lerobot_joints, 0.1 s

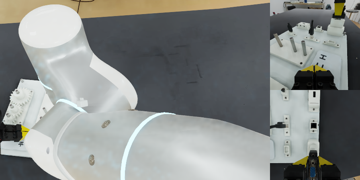R joints 71 -69 -27 102 4 36 61, 450 97 96, -8 -3 -100, -18 -98 4, 15. L joints 63 -24 -32 131 17 66 99, 493 281 27, 16 -73 -66, -98 -21 0, 0. Camera 158 -1 762, 53 -5 -85, -8 -100 0
{"right_j1.pos": 71.2, "right_j2.pos": -68.6, "right_j3.pos": -27.1, "right_j4.pos": 101.9, "right_j5.pos": 4.0, "right_j6.pos": 35.7, "right_j7.pos": 61.4, "right_grip.pos": 18, "left_j1.pos": 62.8, "left_j2.pos": -24.0, "left_j3.pos": -32.2, "left_j4.pos": 130.7, "left_j5.pos": 16.6, "left_j6.pos": 66.3, "left_j7.pos": 99.5, "left_grip.pos": 0}

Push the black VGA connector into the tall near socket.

{"right_j1.pos": 72.3, "right_j2.pos": -68.7, "right_j3.pos": -27.6, "right_j4.pos": 103.4, "right_j5.pos": 3.8, "right_j6.pos": 37.8, "right_j7.pos": 61.9, "right_grip.pos": 0, "left_j1.pos": 62.9, "left_j2.pos": -24.2, "left_j3.pos": -31.9, "left_j4.pos": 130.7, "left_j5.pos": 16.8, "left_j6.pos": 66.3, "left_j7.pos": 99.5, "left_grip.pos": 0}
